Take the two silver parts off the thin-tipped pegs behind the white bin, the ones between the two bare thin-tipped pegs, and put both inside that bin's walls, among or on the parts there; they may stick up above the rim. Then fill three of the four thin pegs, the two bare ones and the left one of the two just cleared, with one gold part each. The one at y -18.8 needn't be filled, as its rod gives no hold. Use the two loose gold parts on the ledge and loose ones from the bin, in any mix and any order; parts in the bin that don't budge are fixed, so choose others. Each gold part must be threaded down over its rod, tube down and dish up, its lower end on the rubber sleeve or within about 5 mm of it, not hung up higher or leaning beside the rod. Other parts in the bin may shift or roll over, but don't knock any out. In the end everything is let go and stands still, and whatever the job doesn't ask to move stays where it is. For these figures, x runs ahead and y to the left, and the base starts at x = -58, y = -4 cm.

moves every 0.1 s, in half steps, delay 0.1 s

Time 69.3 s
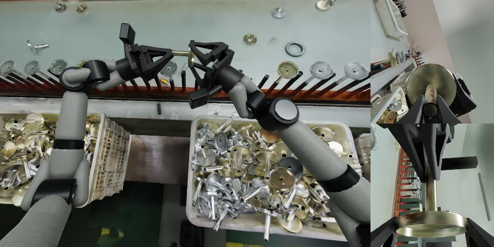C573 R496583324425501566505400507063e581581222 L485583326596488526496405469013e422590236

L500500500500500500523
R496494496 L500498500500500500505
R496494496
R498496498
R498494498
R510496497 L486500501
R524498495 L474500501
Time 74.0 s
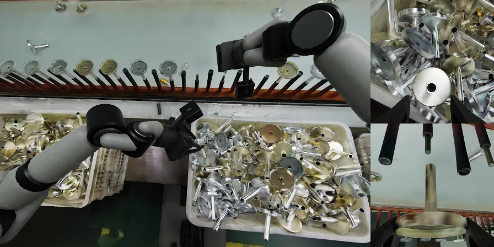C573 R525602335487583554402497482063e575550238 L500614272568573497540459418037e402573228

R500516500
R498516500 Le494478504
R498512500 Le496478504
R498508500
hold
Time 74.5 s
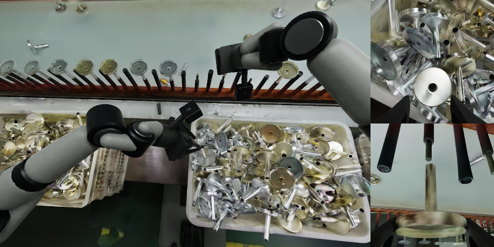C573 R525605335488584554402498482063e575552239 L500614272568573497540460418037e401571228

hold
hold
hold
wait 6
R502504502
R502508502
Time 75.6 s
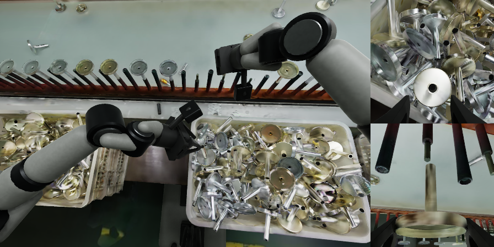C573 R525605335488583554402498481063e575552239 L500614272568573497540460418037e401571228

R504514502
R502514504
R502510502
R500508502
R500510502
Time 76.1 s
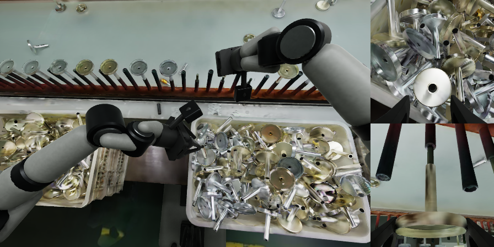C573 R526608336488584554402498481063e574553239 L500614272568573497540459418037e401571228

R500512502
R500512500
R498510500
R500510500
R500506498
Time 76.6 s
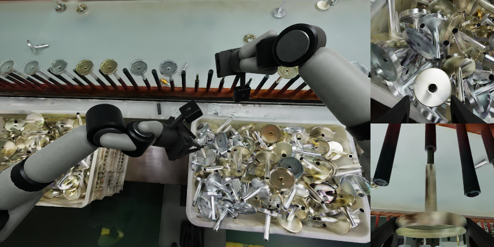C573 R526610336488583554402498481063e574555239 L500614272568573497540459418037e401571228

hold
hold
hold
R498502498 L506508498
R500506498 L512514497500500502500
R500516500 L522530493500500504500
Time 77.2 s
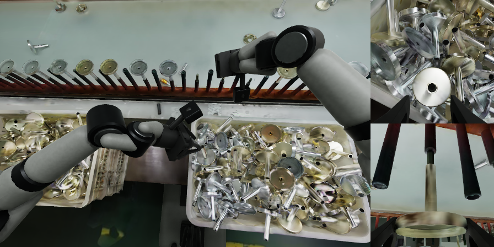C573 R526611336488583554402497482063e574555239 L500615271568573497540459418037e402571228

R500524500 L529540490500500506500
R498524500 L525538487
R498520500 L515534487e510510501
R498512500 L506520494e502498502
R500508500 L502512498
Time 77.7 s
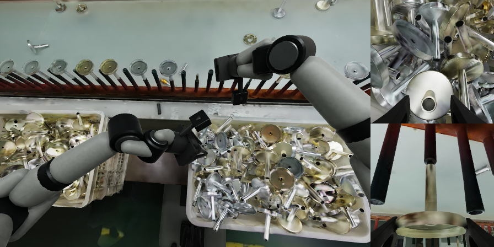C573 R526616336488583554402498481063e573557239 L505624268566575495541459419037e405576229

R500504500500500500514 L500498508504500502463
R500502500500500500510 L502498506502500502463
R500500500500500500508 L500496506502500500477
L500498504502500500487
L500498502502500500488
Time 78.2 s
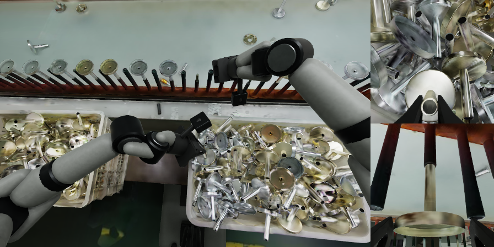C573 R526617336488584554402498481072e573558239 L505625268566575496541459419013e405575230

L502498502502500500488
R500486500 L498490506
R500476498 L496482508
R500456494498502504511 L495460512500498498490
R498438492500502506511 L493444514498498494490
R499440490501504516507 L493432514495492486490
R499452490499508526500 L493432510491488480490e471456490
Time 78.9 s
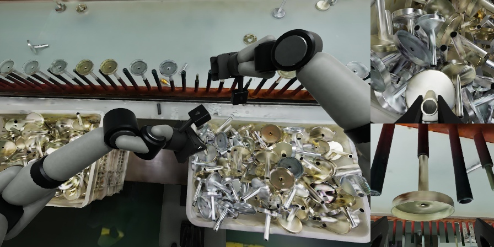C573 R524610335484583553402493482082e575556238 L505617271569572496541457419013e404573230

R501468488498510532500 L493438516488484473490e471460484
R497480482498510534500 L484446533488484473490
R493480480498510536500 L479458547486484471490
R495476480498510536500 L477474553484484471490
R497476482498510536500 L473480562484482471490
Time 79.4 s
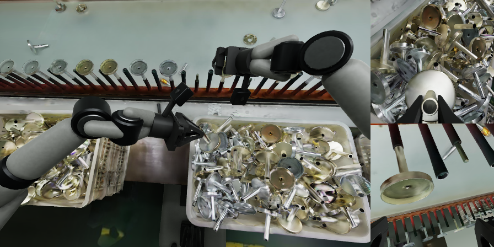C573 R522603331466577555406466489082e582556232 L503602278584554499538440429013e399566227

R495478482498508538500 L477476561484482471490
R495478482498508538500 L477474561484482471490
R495478482498510536500 L477472561486482469490
R495476482498510536500 L480470563486484469490
R493474482498508536500 L482470563486484469490
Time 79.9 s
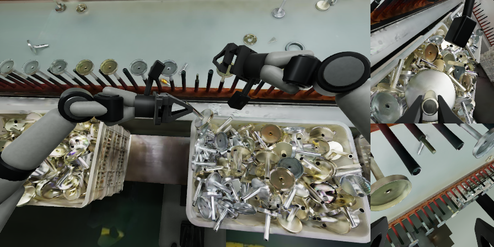C573 R520598327448563557421439496082e587559225 L496597294594532507531424443013e398568226

R495476482498508536500 L484470563486484467490
R495474482498510536500 L482468563488484467490
R495476482498510536500 L482470563486484467490
R495476482498508536500 L482466563486484467490
R495476482498508538500 L482466565488484467490
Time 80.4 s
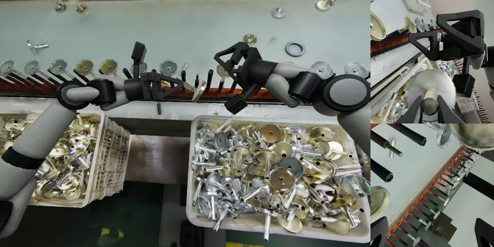C573 R518593323435545561444417502082e591562219 L491591310598508518516411457013e402573229

R495474482498510538500 L482466565488482469490
R493474484498510536500 L481466561488484469490
R493476484498508536500 L481466559488484471490
R480474493498508536500 L487474545491488478490
R466476498498508536500 L494476530495494486490
